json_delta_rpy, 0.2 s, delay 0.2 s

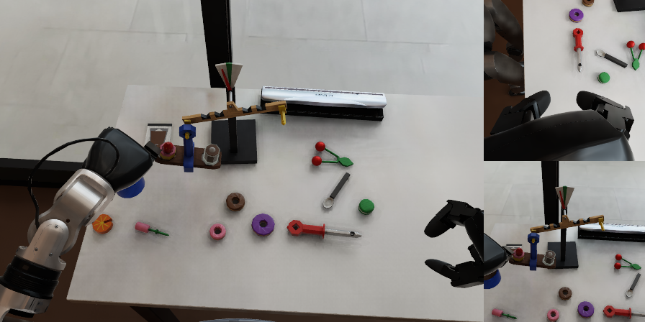R 197 -272 127, 16 55 -82, 98 -15 9, 33, tips -14 57 126, -14 99 124, -48 37 56. L 325 193 98, 14 15 -98, 75 -66 0, 51, tips 26 55 123, 29 116 129, 51 42 48. Camera 0 -6 709, 50 1 -86, 1 -100 -1

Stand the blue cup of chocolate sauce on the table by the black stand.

{"right": {"grip": 0.31}, "left": {"position": {"x": -11.7, "y": -21.3, "z": 6.7}, "rotation": {"roll": -0.5, "pitch": 0.3, "yaw": -3.9}, "grip": 0.04}}
